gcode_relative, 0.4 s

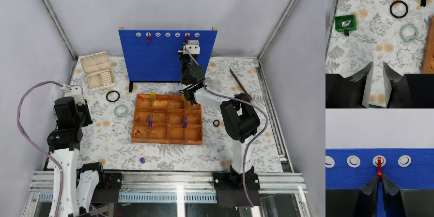R 535 -83 333, 92 -1 39, -2 -100 1, 6. L 227 344 228, 80 14 -58, 16 -99 -2, 18. Camera -176 25 981, 50 0 -87, 0 -100 0

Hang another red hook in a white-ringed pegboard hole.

T1 G91 G1 X0.0 Y-0.2 Z-0.6 A0.0 B0.0 C0.0 S0.0
T2 G91 G1 X0.0 Y0.0 Z0.0 A0.0 B0.0 C0.0 S18.9
